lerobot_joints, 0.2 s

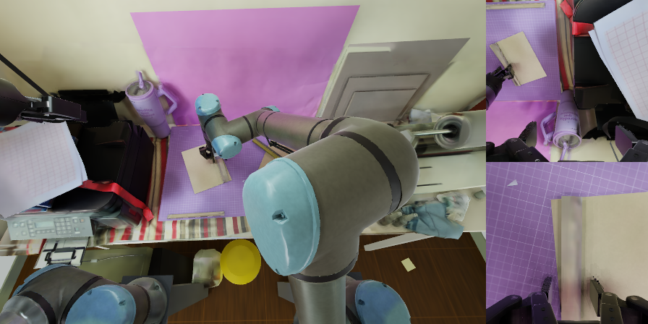R joints 116 -57 96 -129 -91 10, 513 89 26, 0 0 -100, -28 96 0, 45. L joints 73 -127 112 -104 -82 -14, 371 372 445, 50 0 -86, -1 100 0, 87. Camera 66 -7 779, 49 0 -87, -2 -100 0
{"right_j1.pos": 115.9, "right_j2.pos": -57.3, "right_j3.pos": 96.0, "right_j4.pos": -129.2, "right_j5.pos": -90.8, "right_j6.pos": 10.2, "right_grip.pos": 51, "left_j1.pos": 73.5, "left_j2.pos": -127.4, "left_j3.pos": 111.5, "left_j4.pos": -103.8, "left_j5.pos": -82.1, "left_j6.pos": -14.2, "left_grip.pos": 99}

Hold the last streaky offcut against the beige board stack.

{"right_j1.pos": 115.9, "right_j2.pos": -56.7, "right_j3.pos": 96.5, "right_j4.pos": -130.3, "right_j5.pos": -90.8, "right_j6.pos": 10.1, "right_grip.pos": 43, "left_j1.pos": 73.5, "left_j2.pos": -127.4, "left_j3.pos": 111.5, "left_j4.pos": -103.8, "left_j5.pos": -82.1, "left_j6.pos": -14.2, "left_grip.pos": 99}
